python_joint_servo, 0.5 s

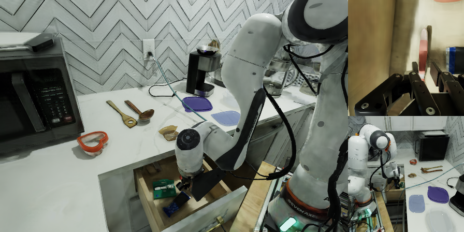R joints -18 18 35 -152 -65 150 90, 339 111 -170, 2 -28 -96, 23 94 -26, 26. Camera 137 527 468, 52 -67 -54, -77 -64 5
arm.servo_j([-0.310, 0.322, 0.611, -2.648, -1.127, 2.616, 1.568])
arm.gripper.move(0.026)

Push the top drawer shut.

arm.servo_j([-0.340, 0.250, 0.654, -2.683, -1.034, 2.626, 1.494])
